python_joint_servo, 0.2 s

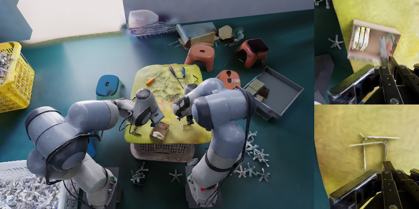R joints 29 11 -20 -149 1 146 92, 366 -263 19, -23 -7 -97, 97 8 -24, 2. L joints -44 -9 -2 -151 -12 153 65, 318 -34 158, 6 -18 -98, 98 -17 9, 10. Camera -190 -26 1188, 52 -1 -85, -2 -100 0
right.servo_j([0.504, 0.189, -0.351, -2.607, 0.023, 2.545, 1.609])
right.gripper.move(0.002)
left.servo_j([-0.760, -0.152, -0.043, -2.640, -0.217, 2.662, 1.128])
left.gripper.move(0.010)

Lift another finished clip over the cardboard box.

right.servo_j([0.510, 0.143, -0.363, -2.610, -0.006, 2.504, 1.628])
right.gripper.move(0.000)
left.gripper.move(0.007)
